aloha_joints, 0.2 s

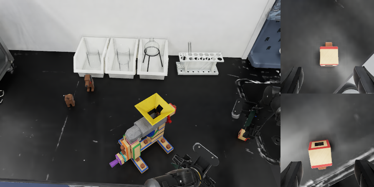R joints -11 125 -100 0 68 -74, 439 -385 66, 9 -3 -100, 90 -43 9, 58. L joints -67 119 -87 22 31 -40, 249 -161 77, 44 -42 -80, -68 -73 1, 59. Camera -1 24 766, 65 3 -76, 5 -100 0
[-1.163, 2.074, -1.515, 0.389, 0.542, -0.704, 0.60, -0.197, 2.174, -1.744, -0.007, 1.189, -1.294, 0.59]

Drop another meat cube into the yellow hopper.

[-1.168, 2.082, -1.543, 0.403, 0.545, -0.718, 0.60, -0.201, 2.182, -1.747, 0.000, 1.194, -1.300, 0.59]
